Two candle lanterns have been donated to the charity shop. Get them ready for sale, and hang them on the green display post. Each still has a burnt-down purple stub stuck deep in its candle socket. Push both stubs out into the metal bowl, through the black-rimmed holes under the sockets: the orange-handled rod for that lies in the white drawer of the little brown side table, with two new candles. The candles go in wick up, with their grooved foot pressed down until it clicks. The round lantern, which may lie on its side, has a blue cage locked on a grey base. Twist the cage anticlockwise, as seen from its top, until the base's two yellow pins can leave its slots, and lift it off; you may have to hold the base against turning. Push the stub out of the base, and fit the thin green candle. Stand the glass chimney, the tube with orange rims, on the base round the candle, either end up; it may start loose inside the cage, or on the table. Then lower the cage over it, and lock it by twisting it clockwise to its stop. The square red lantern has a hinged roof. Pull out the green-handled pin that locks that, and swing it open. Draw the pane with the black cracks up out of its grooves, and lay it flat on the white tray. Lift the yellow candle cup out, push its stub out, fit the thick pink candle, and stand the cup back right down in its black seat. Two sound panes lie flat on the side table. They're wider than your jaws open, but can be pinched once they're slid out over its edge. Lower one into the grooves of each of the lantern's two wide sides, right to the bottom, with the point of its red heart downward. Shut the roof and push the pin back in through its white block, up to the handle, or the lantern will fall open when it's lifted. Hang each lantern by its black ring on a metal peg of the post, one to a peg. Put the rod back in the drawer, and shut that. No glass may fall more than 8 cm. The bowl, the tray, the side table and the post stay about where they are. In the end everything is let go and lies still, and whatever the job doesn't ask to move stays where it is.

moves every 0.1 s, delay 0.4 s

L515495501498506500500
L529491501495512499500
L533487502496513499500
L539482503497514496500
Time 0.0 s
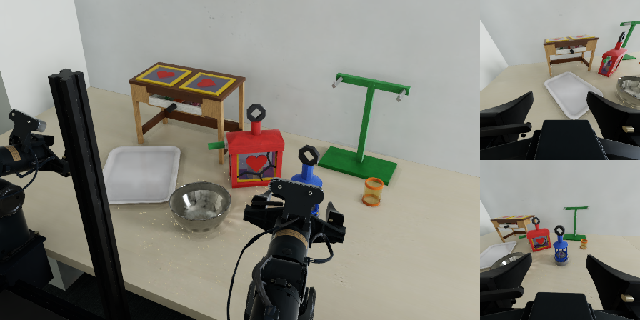C534 R524634413522518596597509477100 L403643472546534582585510449100

L542483504496513496500
L542485504496513496500
L532487504497509496500
L521489504499505497500
L514492503499503497500
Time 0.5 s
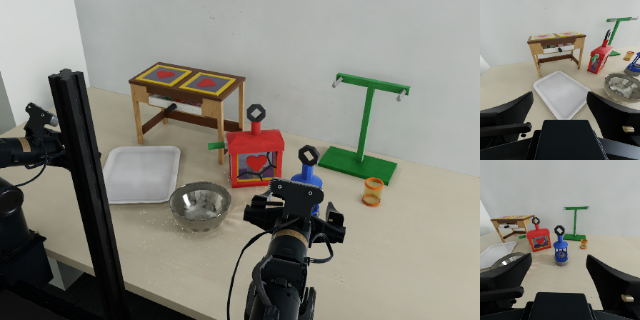C534 R524634413522518596597509477100 L413643472556540572577507436100

L511493502499502497500
L510493502499502497500
L510493502
L510493502
L511493502500502498500
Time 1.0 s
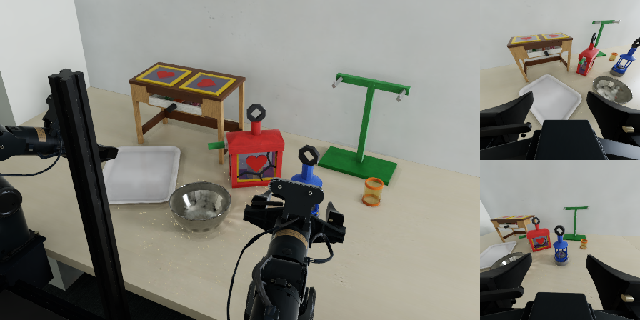C534 R524634413522518596597509477100 L422640473564542564570503429100

L524492503499504498500
L537491503498507497500
L546490503498508497500
L534490503499506497500
L534491502500505497500
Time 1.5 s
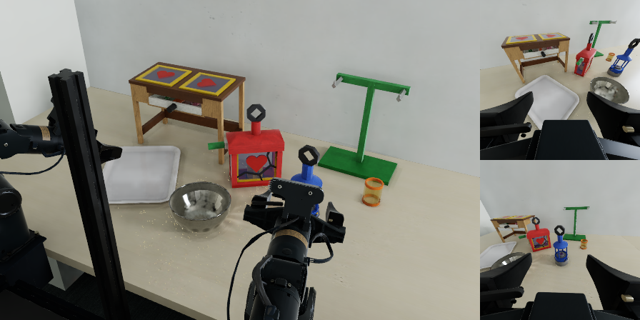C534 R524634413522518596597509477100 L425640473566543562568502427100

L538493501499505497500
L545493500499506497500
L535492501500504498500
L535494500500503498500
L539496498500504498500
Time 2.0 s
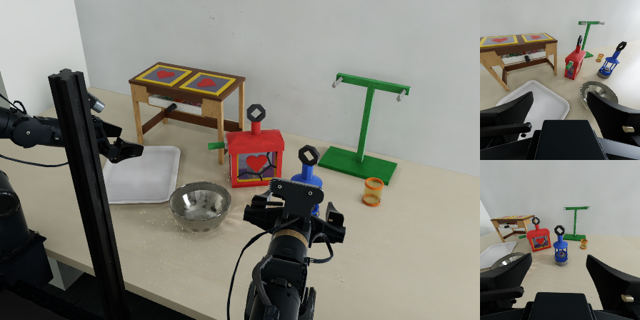C534 R524634413522518596597509477100 L439639473572544553560498420100

L545496497500504497500
L534495498500503497500
L535497497500502497500
L538500495500502497500
L545501493500503497500
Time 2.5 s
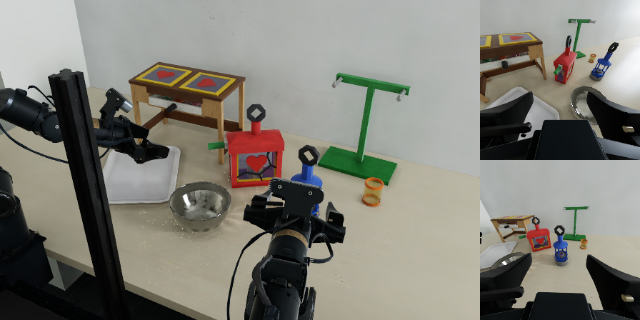C534 R524634413522518596597509477100 L454640472576546547554497416100

L534499496501502497500
L534500495501501497500
L537502493501501497500
L544504491501501497500
L533501494501500497500
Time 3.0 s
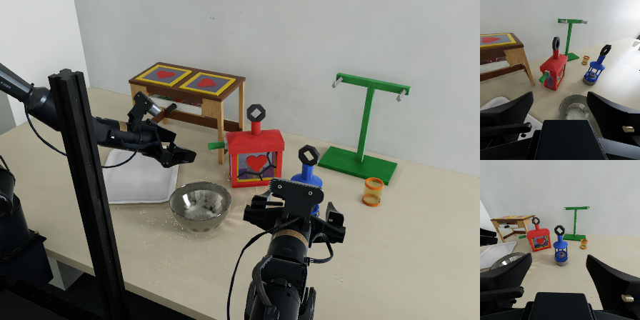C534 R524634413522518596597509477100 L470641469579544542549495413100

L533502493501500497500
L537503492501500497500
L543504490502501497500
L533502492502501497500
L533502492502500497500
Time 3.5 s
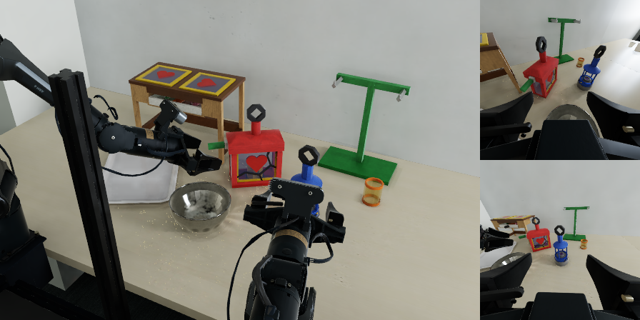C534 R524634413522518596597509477100 L482644466580543541548495412100

L536503491502500497500
L543504489502500497500
L532502492502500498500
R505501509498501501460 L532503491502500497500
R509503518496503501460 L535505490502500497500
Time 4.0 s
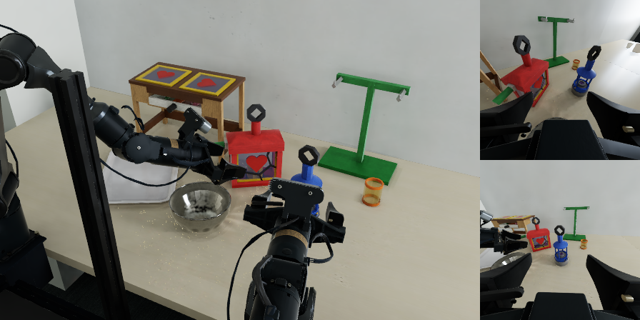C534 R524634413522518596597509477100 L496646463582541540546495411100

R513502525495504501464 L542506487502500497500
R510498519498503500484 L531504490502500498500
R509496518499503500494 L529509490502499497500
R510496519499503500500 L530514490502498497500
R511497522498504500500 L535519487502498496500
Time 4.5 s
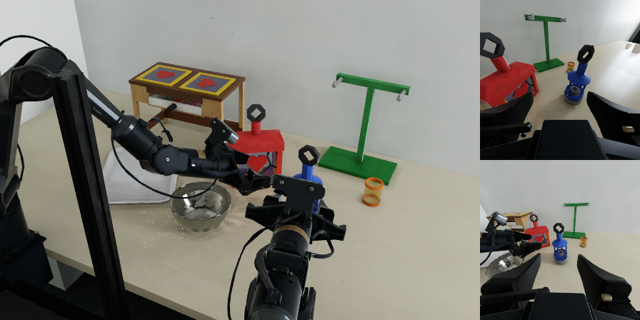C534 R526636416522523595596509475061 L510650459583538540545497411100

R508495517500503500500 L525514490501498497500
R508495517500504499500 L517520492501496498500
R508497519499505499500 L512526493502494498500
R508498522498506499500 L512534492502493497500
R508496516499506499500 L508526493501495498500
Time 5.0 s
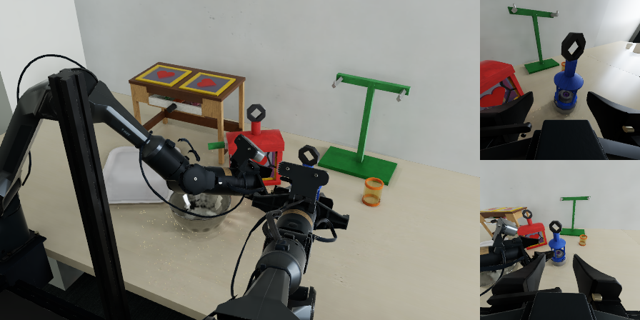C534 R529638423525529593596508472050 L523657454584536542545498411100

R509499521497508498500 L501526495502495498500
R507503529495510498500 L497527496502493497500
R505504534495510497500 L495529496502492497500
R506503528496510498500 L495526496501493497500
R504503523497509498500 L498514498500496497500
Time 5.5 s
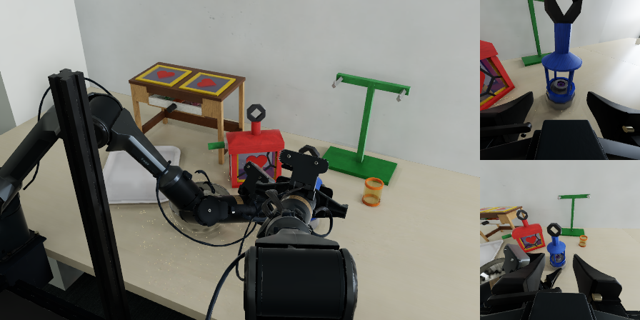C534 R530638430528532591594509468050 L527670451581535547550500414100

R500504520497508498500 L501502499500498497500
R499503518497507498500 L503496500500499497500
R500502515498507497500 L503495499500499497500
R500501512498506498500 L503495499
R501501510498505498500 L503495499
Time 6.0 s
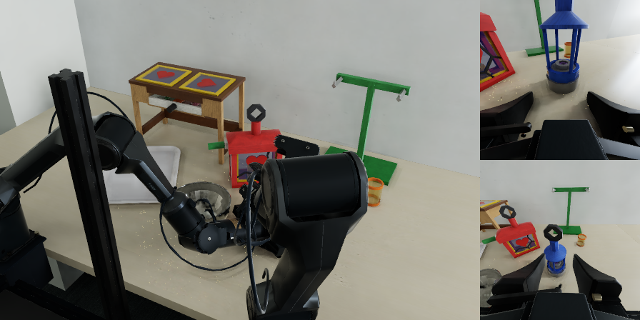C534 R531641442538538584590505457050 L524681450577533554556503417100

R500501509498504498500 L502497499
R500501509498504498500
R500501509499504498500
R500500507499503498500
R501500505
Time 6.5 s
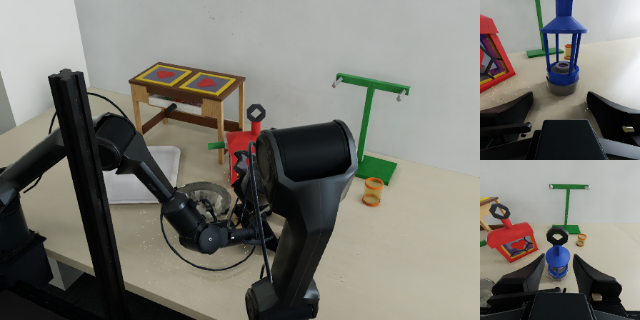C534 R530642447544541580587502451050 L525679450578531554557502418100

R502499503
R502499502
R502499501
R501499501
hold
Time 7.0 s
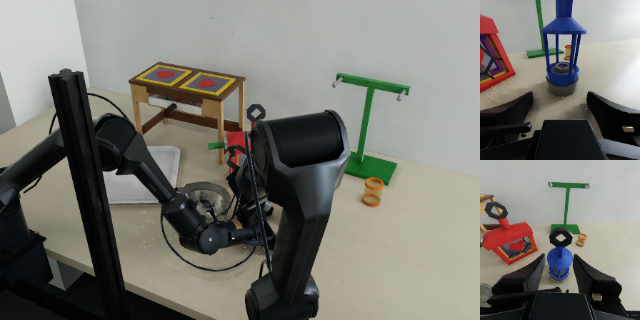C534 R529643449547541578586500448050 L525679450578531555557501418100

hold
hold
hold
hold
R505504507
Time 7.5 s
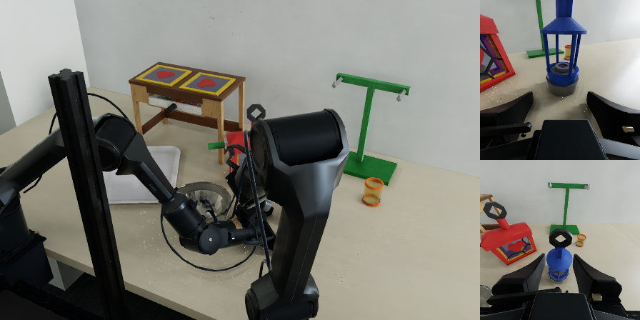C534 R530643450548541578585499448050 L525679450578531555557501418100

R509507513
R510508516501500501500
R505506512
R502506510
R502506509
R503506509
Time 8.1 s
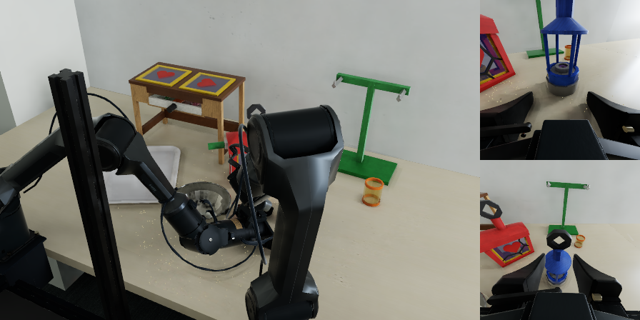C534 R532644452550541577584498447050 L525679450578531555557501418100

R503506509
R502506508
R502506508500500502500
R502505507
R501504505
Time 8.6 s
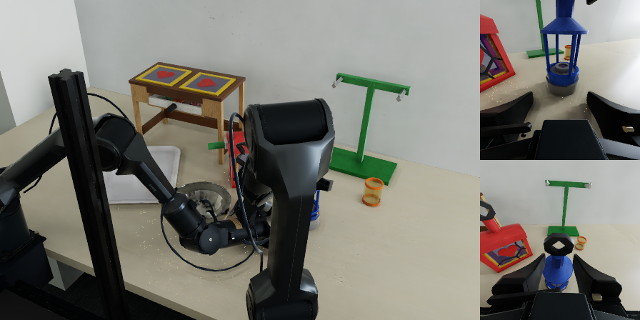C534 R534646455550540577584498446050 L525679450578531555557501418100

R500502503
R500502501
R499501501
hold
R499502501
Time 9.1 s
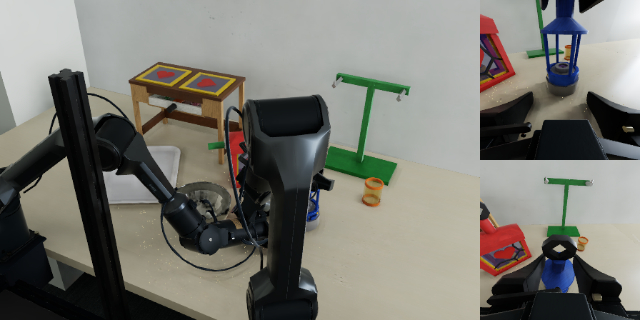C534 R536647458550540577584499446050 L525679450578531555557501418100

hold
hold
hold
hold
hold
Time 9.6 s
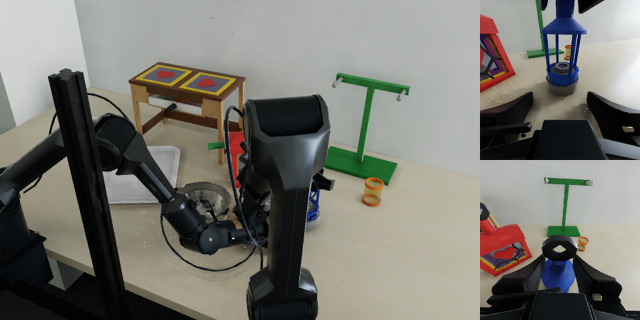C534 R536647458550540577584499446050 L525679450578531555557501418100

hold
R500500500500500500460
R500500500500500500460
R500500500500500500464
R500499500500500500478
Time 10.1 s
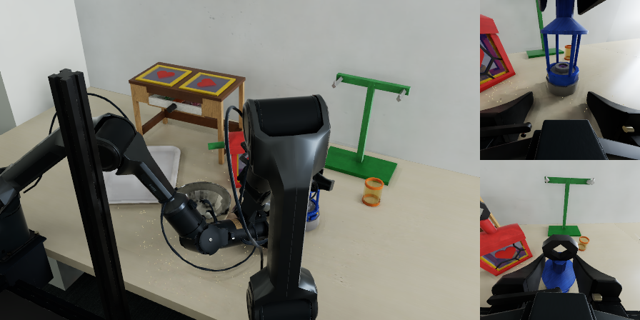C534 R535648458549541577584500446050 L525679450578531555557501418100

R500499500500500500478
R500499500500500500478
L509500505
L516500509
L518501512
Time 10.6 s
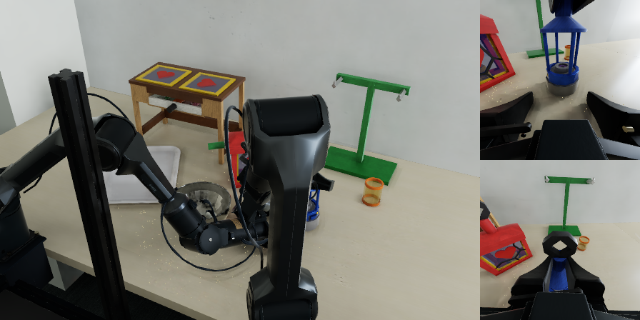C534 R535648458549541577584500446022 L525679450578531555557501418100

L512503510
L509505510
L509505508
L509505507
L508504506
L507504507500501502500
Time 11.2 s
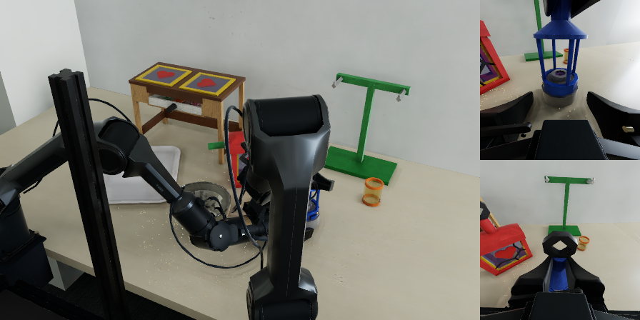C534 R535648458549541577584500446022 L530678452578529555557500418100

L507504507
L508504507
L506504505
L503503503
L501504502
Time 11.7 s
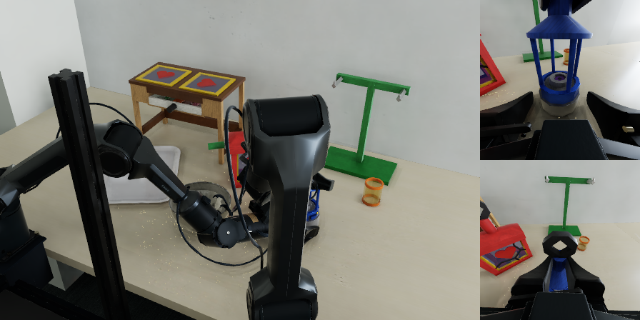C534 R535648458549541577585500447022 L534679454578529555557500418100

L500504502
L500503502
L500503502
L500503502
hold
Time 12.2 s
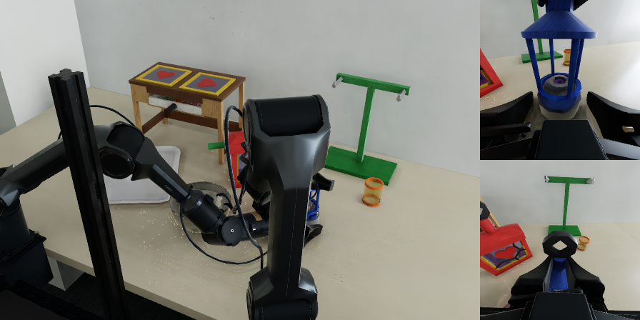C534 R535648458549541577584500446022 L536679455578529555557500418100

hold
hold
hold
L500500499500501500460
L500500500500501500460
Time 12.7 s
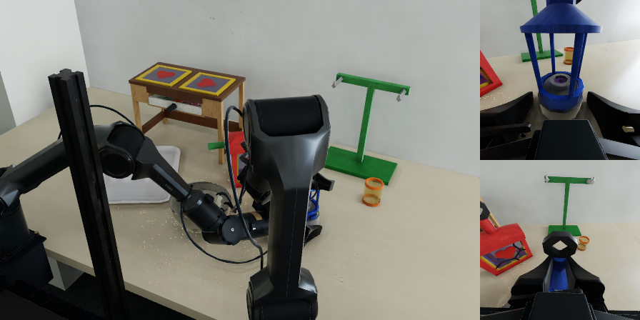C534 R535648458549541577584500446022 L535680456578531554557501418100

L500500500500500500460
L500500499500501500460
L500500499500501501460
L500500500500500500460
R500500500500492499490
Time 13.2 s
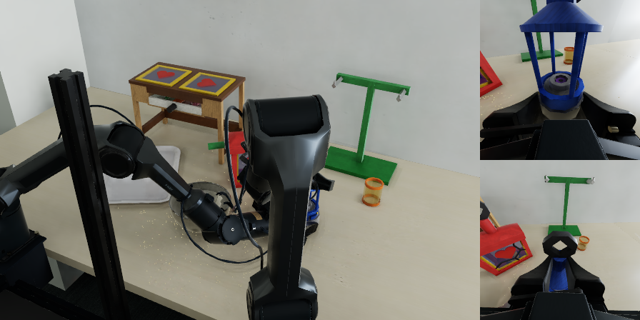C534 R535648458549541577584500446022 L536680456578531554557501418074

R499500501500485499490
R498500501500480499490
R496500501500477499490
R496500500500478498490
R495501500500478498490
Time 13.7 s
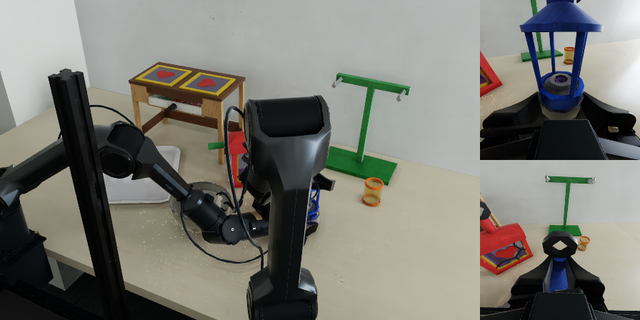C534 R536648458546541579586500449022 L536680456578531554556501417074

R495501500500478498490
R495501500500478499490
R495500500500477499490
R494500501500476499490
R494500501500475499490
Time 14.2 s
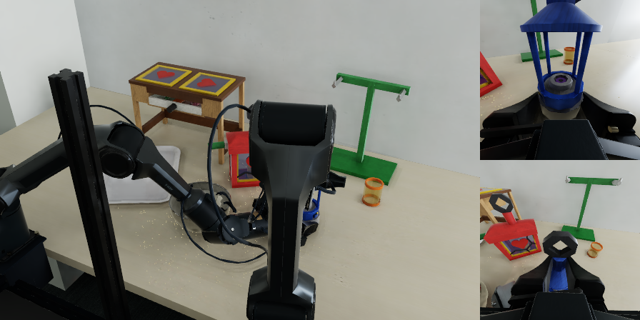C534 R535648459522541588597501475022 L536680456578531554556501417074

R493500501500474499490
R494500501501482499490
R495500500501489500490
R497496500501496501490
R498491501
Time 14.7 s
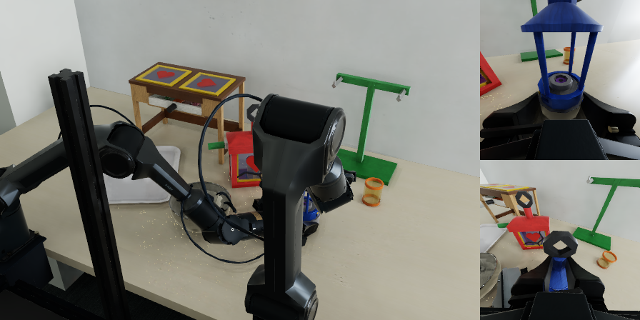C534 R534648459496542591600500505022 L536680456579531554556500417074

R498492501
R498489501
R498488501
R498488500
R498488500
